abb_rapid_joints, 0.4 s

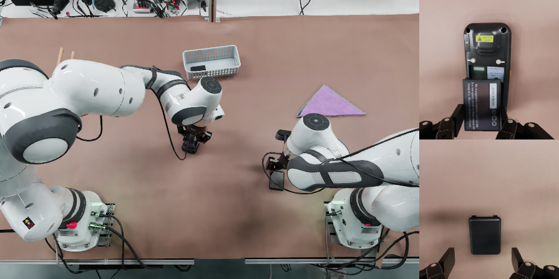R joints 32 -13 33 -169 37 150 41, 120 -253 68, -21 2 -98, -15 -99 1, 76. L joints -48 24 -10 -121 6 127 -43, 267 106 60, -16 23 -96, -34 -92 -17, 49. Camera -98 28 1036, 35 0 -94, -1 -100 0
T_ROB_R: MoveAbsJ [32.2,-13.0,33.3,-168.9,37.5,149.6,40.8], vmax, fine, tool0;
T_ROB_R: g_MoveTo 76.5;
T_ROB_L: MoveAbsJ [-48.3,23.7,-10.0,-120.5,6.3,127.3,-43.0], vmax, fine, tool0;
T_ROB_L: g_MoveTo 49.4;

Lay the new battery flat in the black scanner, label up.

T_ROB_R: MoveAbsJ [33.2,-9.3,34.5,-169.2,39.6,154.2,41.2], vmax, fine, tool0;
T_ROB_R: g_MoveTo 76.4;
T_ROB_L: MoveAbsJ [-48.3,23.4,-10.1,-120.7,6.2,127.2,-43.0], vmax, fine, tool0;
T_ROB_L: g_MoveTo 9.3;
